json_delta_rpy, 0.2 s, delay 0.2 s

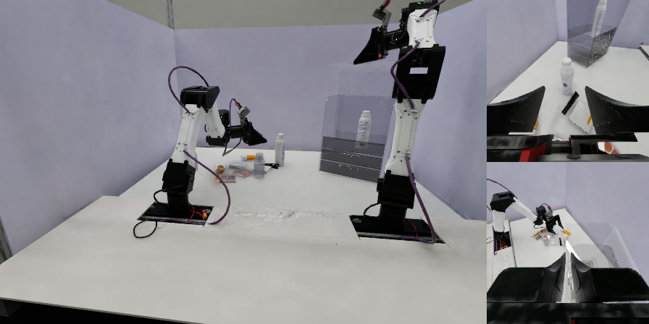R 350 -253 459, 48 86 -17, 88 -47 7, 9. L 468 87 141, 30 -95 7, -95 -30 -3, 86. Camera -674 9 403, 94 13 -32, 14 -99 0

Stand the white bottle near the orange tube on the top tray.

{"right": {"grip": 0.00}, "left": {"position": {"x": 0.1, "y": -0.6, "z": 0.0}, "rotation": {"roll": 0.0, "pitch": -0.3, "yaw": 0.2}, "grip": 1.00}}
